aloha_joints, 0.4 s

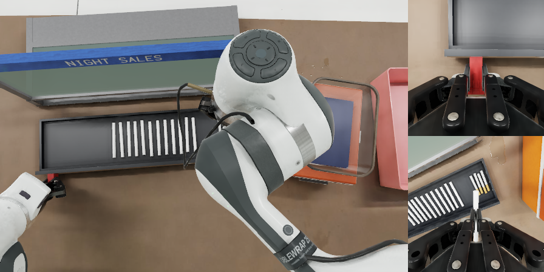R joints 22 24 11 -78 -3 102 54, 580 -46 212, -2 1 -100, -33 -94 -1, 6. L joints 0 -14 -6 -163 2 169 -10, 449 401 44, 34 3 -94, 8 -100 0, 18. Camera 446 18 877, 15 -2 -99, 0 -100 2
[-0.002, -0.249, -0.103, -2.836, 0.037, 2.946, -0.174, 0.20, 0.387, 0.419, 0.187, -1.368, -0.057, 1.781, 0.942, 0.07]

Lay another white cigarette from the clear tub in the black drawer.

[-0.002, -0.249, -0.103, -2.836, 0.037, 2.946, -0.174, 0.00, 0.421, 0.551, 0.208, -1.251, -0.112, 1.798, 0.804, 0.00]
